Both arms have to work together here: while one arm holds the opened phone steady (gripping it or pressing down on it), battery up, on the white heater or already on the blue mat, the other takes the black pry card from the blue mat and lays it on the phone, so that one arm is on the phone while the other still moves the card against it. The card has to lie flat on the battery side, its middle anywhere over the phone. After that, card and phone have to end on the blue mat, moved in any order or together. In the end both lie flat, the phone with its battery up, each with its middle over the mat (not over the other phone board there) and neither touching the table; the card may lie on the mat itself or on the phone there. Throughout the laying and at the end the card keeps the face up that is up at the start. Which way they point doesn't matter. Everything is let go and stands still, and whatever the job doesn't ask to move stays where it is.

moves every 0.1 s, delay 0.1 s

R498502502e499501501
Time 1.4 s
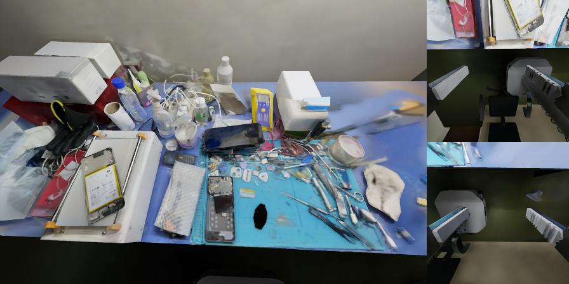C560 R634555211501600498600499495078e676511177 L415554242502600503600498495078e374510201

R496506509501502500500e496502503
R489513518503504501500e492506505
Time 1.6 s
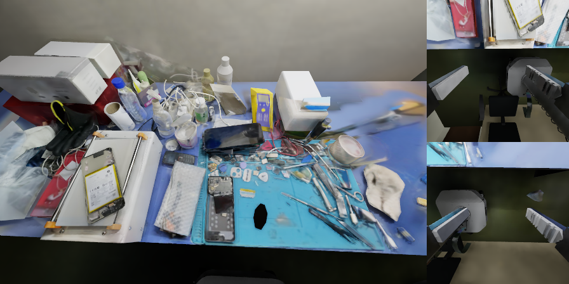C560 R632556212500600498600500495078e675511178 L415554242502600503600498495078e374510201

R482520525505505501500e487509507
R477526531506505501500e482511509
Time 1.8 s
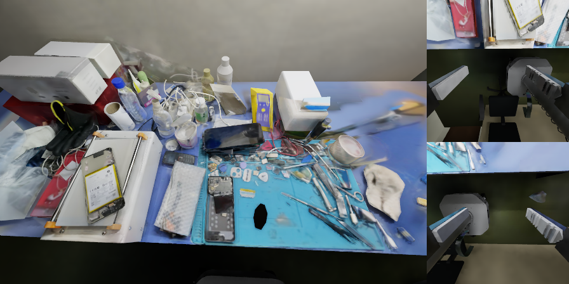C560 R629560217498600501600502492078e673513179 L415554242502600503600498495078e374510201

R472530536507505501500e478513510
R468534540510504500500e473515510
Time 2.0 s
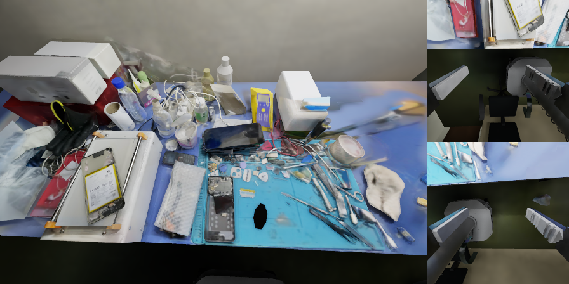C560 R622566224497600506599504488078e669516181 L415554242502600503600498495078e374510201

R465536542512502499500e470517509
R461536542513501499500e467517508
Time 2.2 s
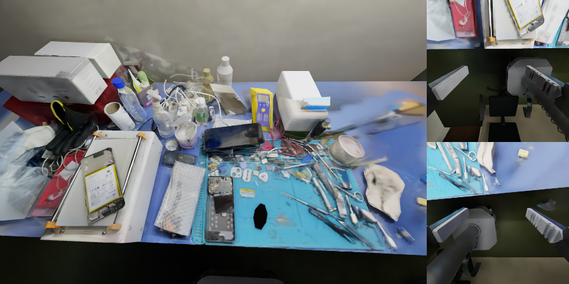C560 R615574233497599515599505486078e663519183 L415554242502600503600498495078e374510201

R457534541515498499500e465517506
R452531538516494498500e463517503
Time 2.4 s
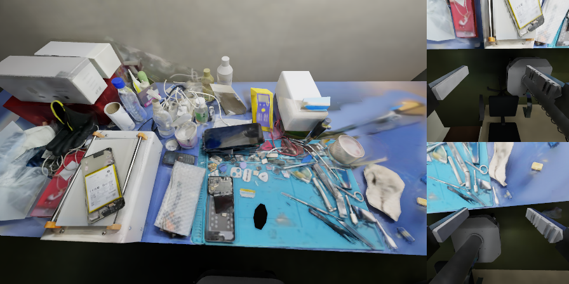C560 R605581243497597525599507486078e655523184 L415554242502600503600498495078e374510201

R447526533517492498500e461516501
R442520527518489499500e462515498
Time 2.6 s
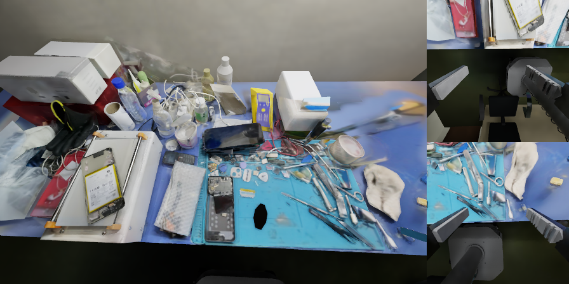C560 R593588251496593537599507492078e647527185 L415554242502600503600498495078e374510201

R439515521518487499500e463513497
R437509514517485499500e464511496
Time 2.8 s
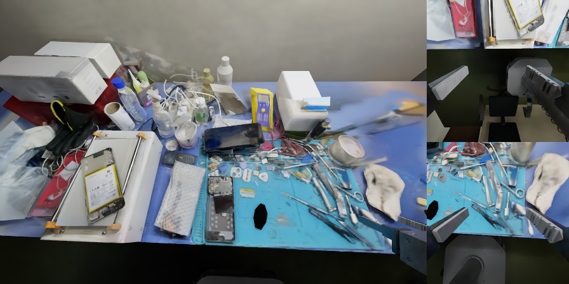C560 R583591256494589546600508499078e641530185 L415554242502600503600498495078e374510201

R436504506515484499500e466509495
R439501500514485499500e469507494
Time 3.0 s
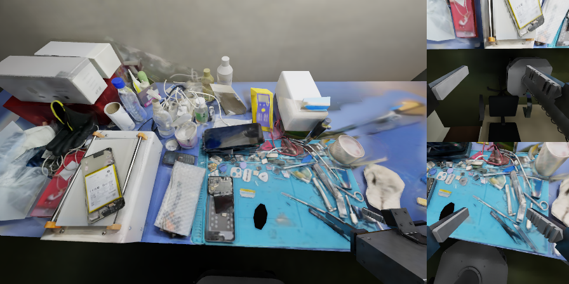C560 R565594259487580558599507514078e631533184 L415554242502600503600498495078e374510201

R446499496512485499500e475505494
R455498494510487500500e481503495
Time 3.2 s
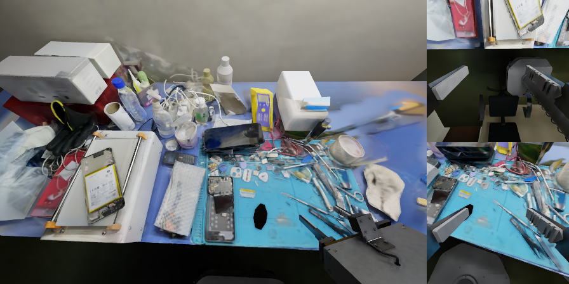C560 R551594259479574563597505526078e624534183 L415554242502600503600498495078e374510201

R469498495507491500500e486502496
R485499498504495499500e492501498
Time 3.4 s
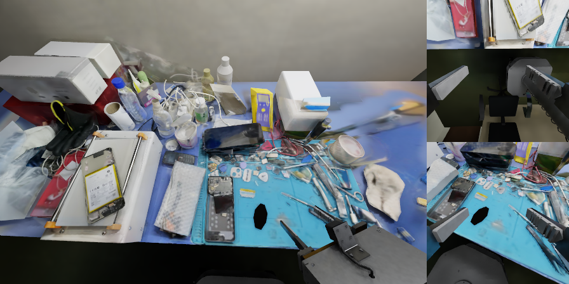C560 R542593257473570566594504534078e620535182 L415554242502600503600498495078e374510201

R497500501502498498500e497500500
R504501503
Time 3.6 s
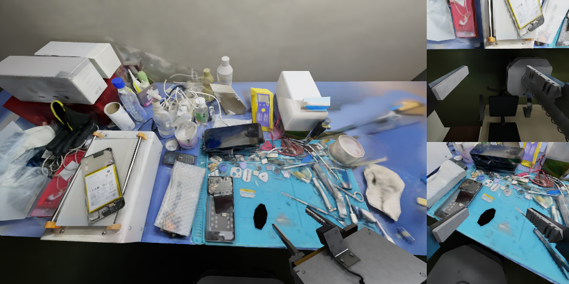C560 R538593257471569566593503537078e619535181 L415554242502600503600498495078e374510201

R505501503
R505501503
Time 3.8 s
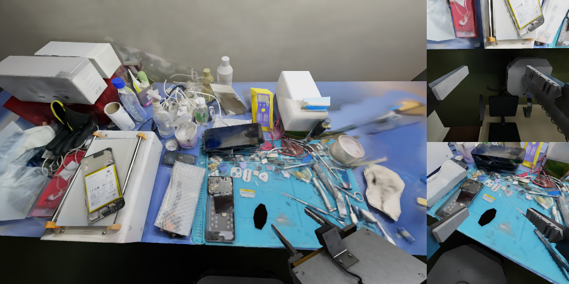C560 R538593257471569566593503538078e619535181 L415554242502600503600498495078e374510201

R505501503
R504501503
R503501502
R502500502
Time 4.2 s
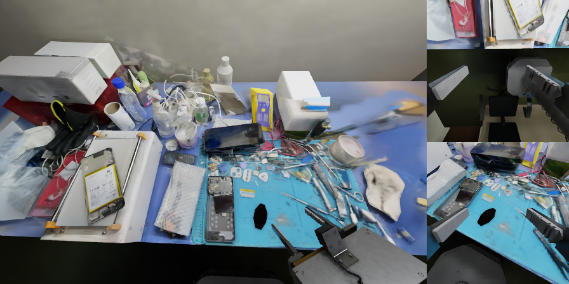C560 R538593257471569566593502538078e619535181 L415554242502600503600498495078e374510201

hold
hold
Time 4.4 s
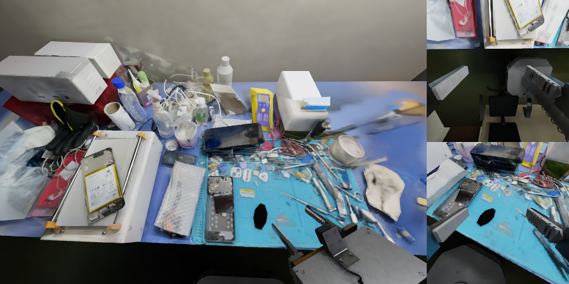C560 R539593257471569567593502538078e619535181 L415554242502600503600498495078e374510201

hold
R499502500 L503503504503498501500
R498503501 L506506509506495502500
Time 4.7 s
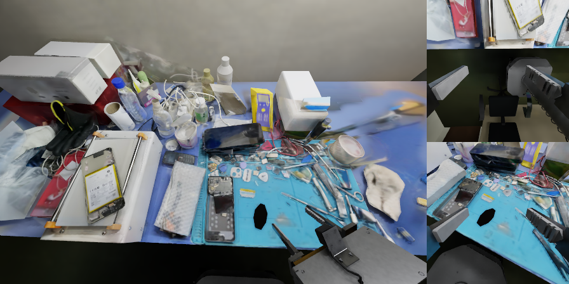C560 R539593257472569567593502538078e618535181 L415554242502600504600498496078e375511201

R497503501 L507507510507495502500e495494500
R497502501 L507506508506496502500e491489501
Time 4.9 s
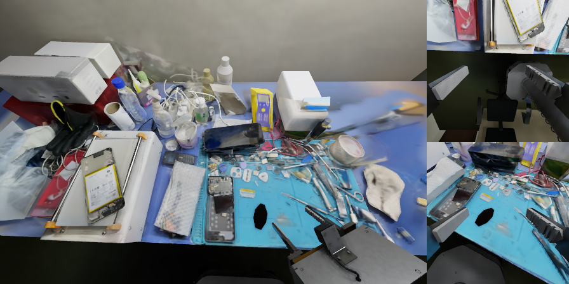C560 R539594258472569567593501538078e618535181 L417556244500600508600500500078e375511200

R497502501 L506505509506496502500
R497503501 L506506510507495502500
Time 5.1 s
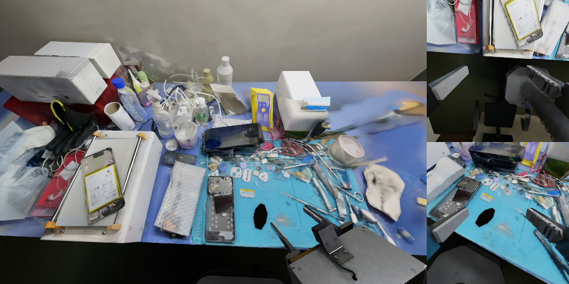C560 R538594258472569567593501538078e617535181 L418557246498599513600501504078e374509201

R497503501 L507507510507495502500
R498503502 L506506508506496502500e502501502
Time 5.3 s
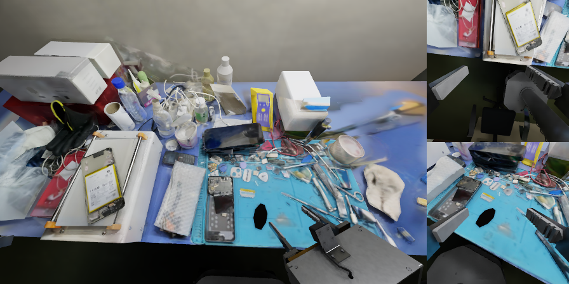C560 R538595258472569567593501537078e616535181 L420559249496598519600502508078e375511201

R497502501500500500493 L506506508506495502500e503501502
R497502501500500500493 L506506510507495502500
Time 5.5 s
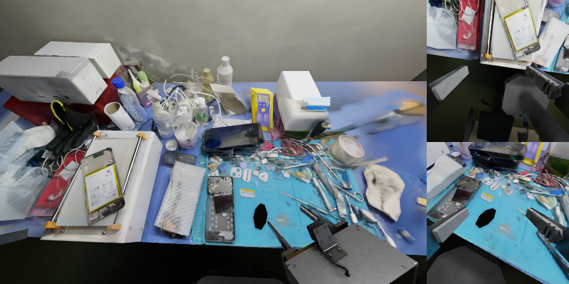C560 R537596258472569567593501537076e616535181 L421560250494597523599503512078e376512201

R497503501 L508507510507495502500
R497503502 L507506508506496502500
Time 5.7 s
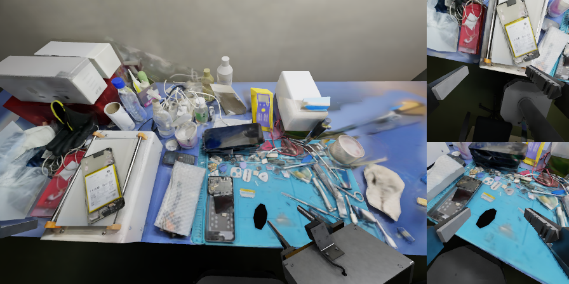C560 R537596258472569567593501538072e615535181 L423561253492596528599504516078e377513201

R497502502e497496505 L506506508506496502500
R497502501e498496505 L506506510507495503500e517518498
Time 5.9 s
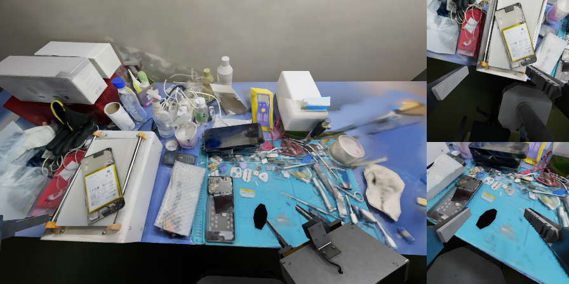C560 R536597259472569567593501538072e614535181 L424562254490594533598504519078e380515201

R497503501 L507506510507495503500e520521496
R497503501 L507507507506495501500
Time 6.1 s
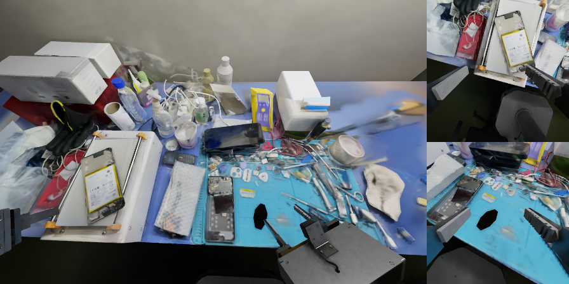C560 R535598259472569567593501538072e613534182 L426563257486592538597505523078e383519201

R497502501500501501494 L507507507506495501500
R497502501500501501494 L507507509507495502500
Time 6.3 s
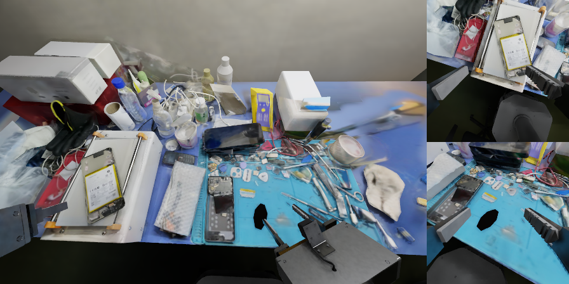C560 R535598259472569567593501537070e613534182 L427565258484590541596504528078e386522200

R497503501 L507506510507495503500e522520493
R497503501 L506506508506496502500e524522490
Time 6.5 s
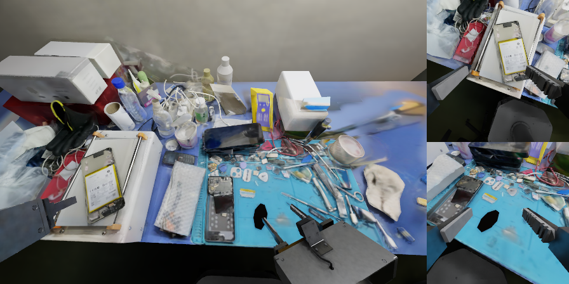C560 R534598260472569567593502537068e612534182 L428566260482588545595504531078e388523200

R497503501e497495505 L507507507506495501500
R497503501e497495506 L507507509507495502500
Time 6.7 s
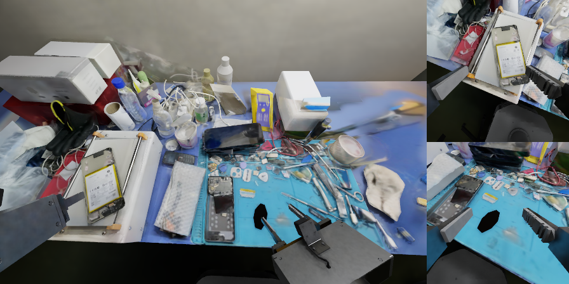C560 R533599260472569567593502537067e611533182 L430568262478584549594504535078e394529198

R498502502 L508507509507495502500e523516490
R497502501 L506507507506496502500e525519487
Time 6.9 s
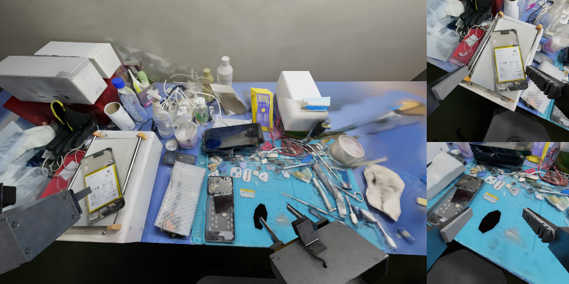C560 R533600260472569567593502537067e610532183 L432569264475581553592503539078e398531196

R495505502501500500490 L506507506505496502500
R494508503501500500490 L505507506505496502500
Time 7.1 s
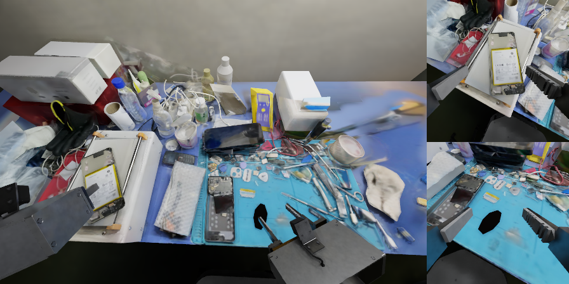C560 R532601261472569567593502537064e609532183 L433571266472578556591503542078e402535194

R494507502 L505506506505496501500e519512489
R495506501 L504506505505496501500e521513486
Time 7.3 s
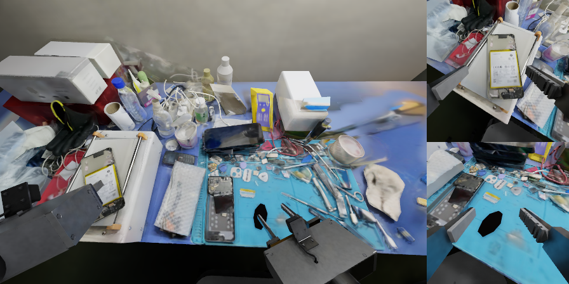C560 R531603261472568568593501537059e607532183 L434572267469576558589502545078e405536192

R496504501 L504504502503498501500
R497504501500500500494e495495504 L502504502
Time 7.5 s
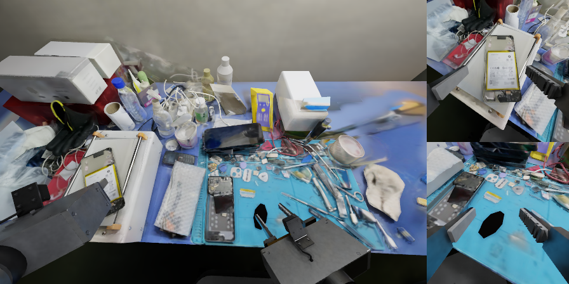C560 R530604262472568568593501537059e605532183 L435573268467573559588501547078e409539190

R498506501500500500494e495495504 L502505503501499500500e511506492
R498506501 L502505503e514508490
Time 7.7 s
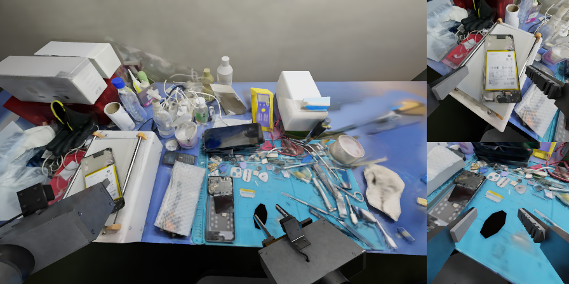C560 R530605262472568568593501537055e604531183 L435574268467573560588501547078e410539189

R498505500 L502505502501499500500
R499503500 L502503502
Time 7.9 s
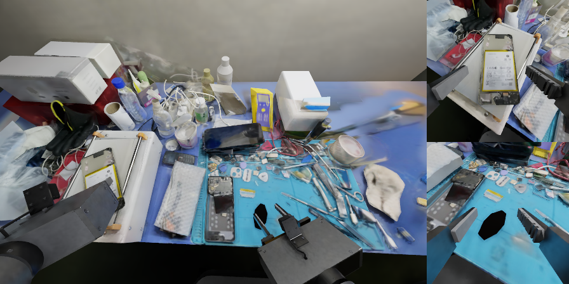C560 R530606262472568568593501537054e603531183 L436575269466572560588501548078e413541187

R499503501 L501503501
R499504500 L500504500e507505493
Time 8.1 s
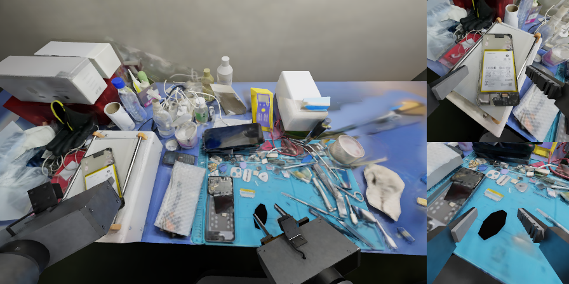C560 R529607262472568568593501537054e602531183 L436576269466572560588501548078e414541186

R499504500 L500504500e509505492
R500504500 L501504500
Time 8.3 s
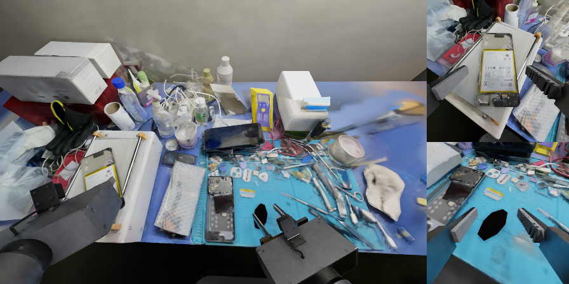C560 R529608262472568568593501537054e601531182 L436577270466572561588501548078e415542185

R499503500e499496504 L501503501
R500502500e499496505 L501503500
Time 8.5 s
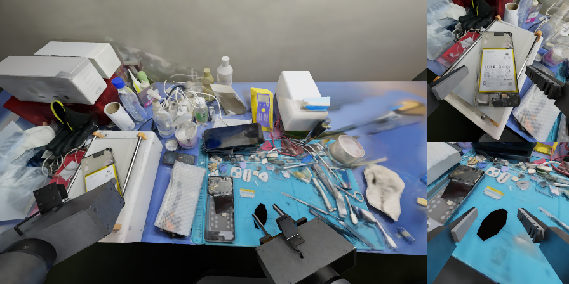C560 R529609262472568568593501537054e600531182 L436577270466572561588501548078e415542185

R501502501 L500503500
R500503500 L500502500
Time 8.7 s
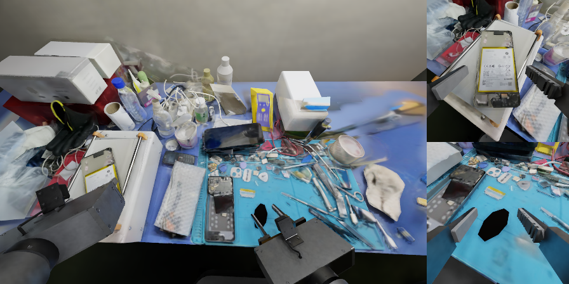C560 R529609262472568568593501537054e600530183 L437578270466572561588501548078e415542184

R500502500 L500502500e505502496
R499502500 L500502500e505503495
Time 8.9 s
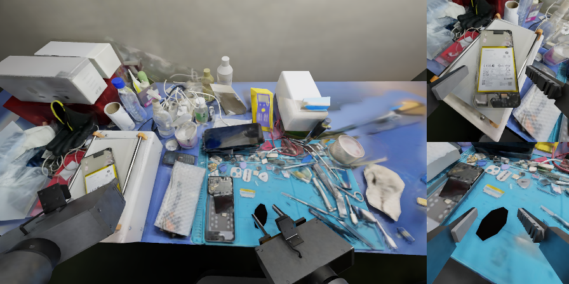C560 R529610262472568568593501537054e600530183 L436578270466572561588501548078e416543184

L500502500
R500501500 L500502500
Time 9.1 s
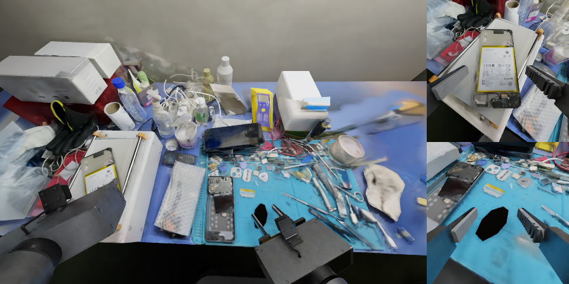C560 R529610262473568568593501537054e599530182 L436579270466572561588500548078e416543183

R500502500e499497504 L500503500
R500503500e498496504 L500503500
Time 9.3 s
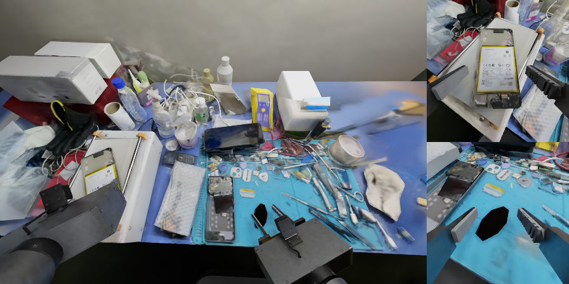C560 R529611262472568568593501537054e599530182 L437579270466572561588501548078e416543183

R500502501 L500502500
R500502501 L500502500
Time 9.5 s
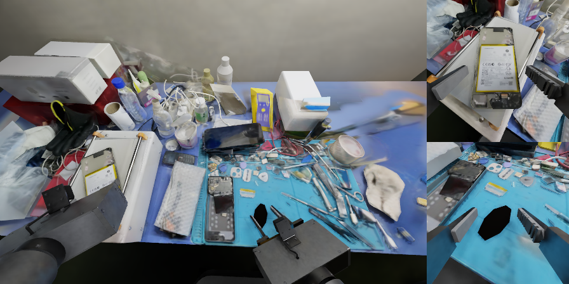C560 R528611261472568568593501537054e598529183 L437580270466572561588501548078e416543183

L500502500
hold
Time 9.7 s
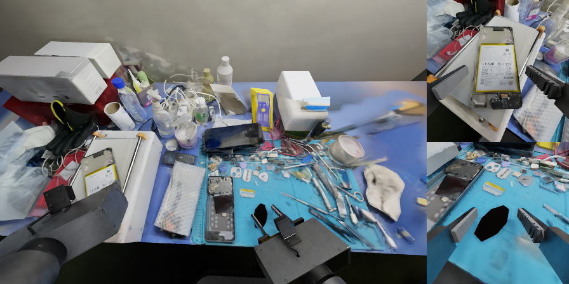C560 R529612262472568568593501537054e598529183 L437580270466572561588501548078e416543183

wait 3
R499501499 L499502500
R498502499 L498503501
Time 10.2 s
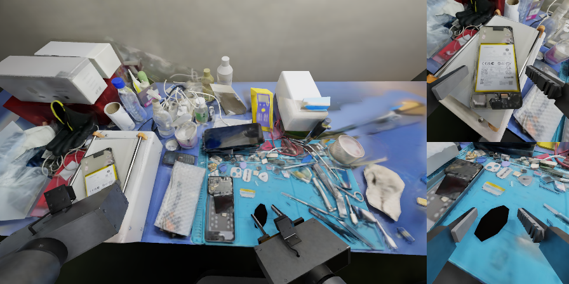C560 R529612262472568568593501537054e598529183 L437581270466572561588501548078e416543183

R497502499 L499503501
R497502499 L499503500
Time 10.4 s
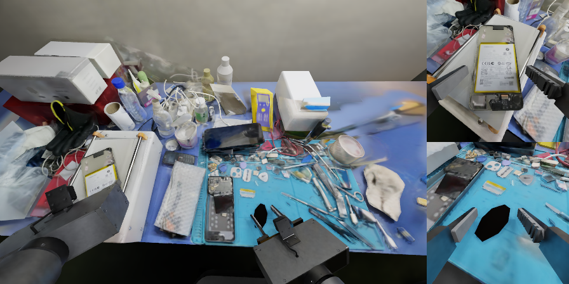C560 R529612262473568568593501537054e597529182 L436581270466572561588500548078e416543182

R498502499 L499502500
L500502500
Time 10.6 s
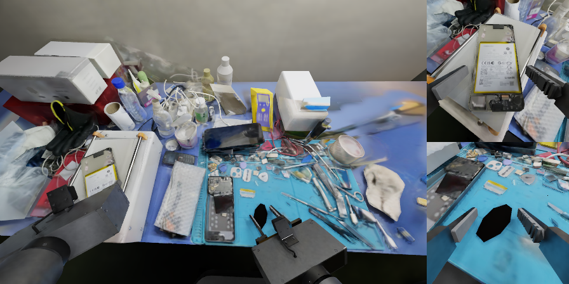C560 R528613262472568568593501537054e596529182 L436582270466572561588500548078e416544182

R500501500 L500503500
R499502500 L499503500
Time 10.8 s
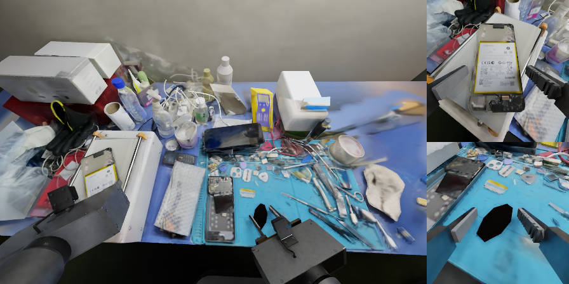C560 R528613262472568568593501537054e596529181 L436582270466572561588500548078e416544182

Re497496503 L500502500
R500501499e498496505 L500502500
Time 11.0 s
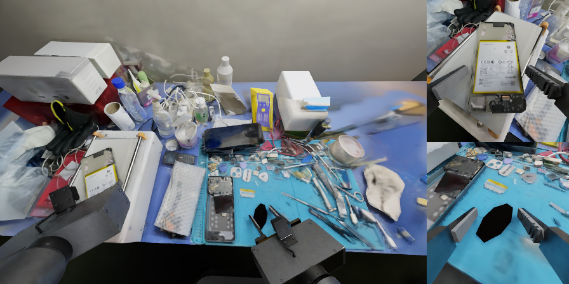C560 R527613261472568568593501537054e595529181 L436583270466572561588500548078e416544182

R501501501 L500502500
hold
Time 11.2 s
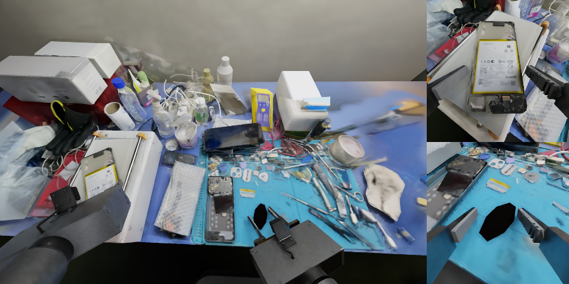C560 R527614261472568568593501537054e595528182 L436583270466572561588500548078e416544182

R500501500 L500502500
R500501500 L500503500
